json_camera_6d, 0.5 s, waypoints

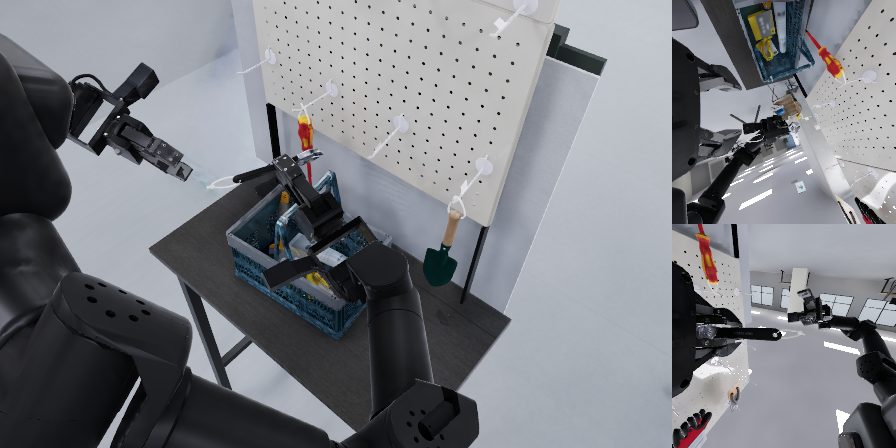R -84 -91 858, -57 -80 17, 13 -30 -95, 19. L -266 -98 917, 88 47 -8, 5 -25 -97, 61. Camera 1013, 0 -66 -75
{"right": {"position": [-0.084, -0.091, 0.858], "rotation": [-0.808, 0.520, -0.277, 0.134, -0.296, -0.946], "gripper": 0.019}, "left": {"position": [-0.266, -0.098, 0.917], "rotation": [0.474, -0.846, 0.244, 0.051, -0.251, -0.967], "gripper": 0.061}}

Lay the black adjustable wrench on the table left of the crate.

{"right": {"position": [-0.095, -0.074, 0.868], "rotation": [-0.722, 0.666, -0.184, -0.028, -0.294, -0.955], "gripper": 0.000}, "left": {"position": [-0.232, -0.078, 0.889], "rotation": [0.391, -0.890, 0.234, -0.093, -0.292, -0.952], "gripper": 0.060}}
